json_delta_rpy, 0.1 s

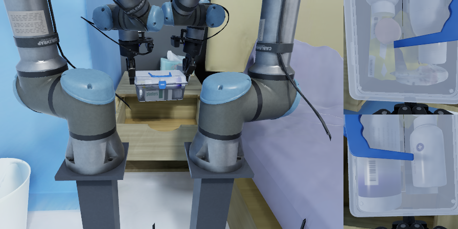R 465 -131 93, -2 15 -99, 99 13 0, 0. L 424 98 92, 12 -4 -99, -98 -14 -11, 0. Camera -564 15 376, 91 -8 -40, -7 -100 4

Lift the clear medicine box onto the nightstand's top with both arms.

{"right": {"position": {"x": 6.2, "y": 0.6, "z": 0.1}, "rotation": {"roll": 0.0, "pitch": 0.0, "yaw": 0.6}}, "left": {"position": {"x": 3.6, "y": -0.3, "z": 0.2}, "rotation": {"roll": 0.1, "pitch": -0.2, "yaw": 0.4}, "grip": 0.00}}
